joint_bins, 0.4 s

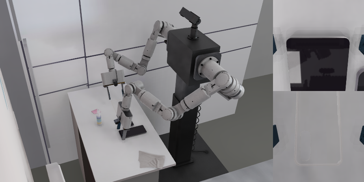R joints -66 97 120 -99 17 129 -103, 420 -237 64, 1 54 -84, 100 -1 1, 93. L joints -132 -109 152 -65 -20 96 -64, 491 89 24, 18 0 -98, 0 -100 0, 94. Camera 872 1410 1275, -28 -78 -56, -94 34 0

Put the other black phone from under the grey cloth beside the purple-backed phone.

128 128 128 128 128 128 128 255 122 128 125 121 124 139 127 255
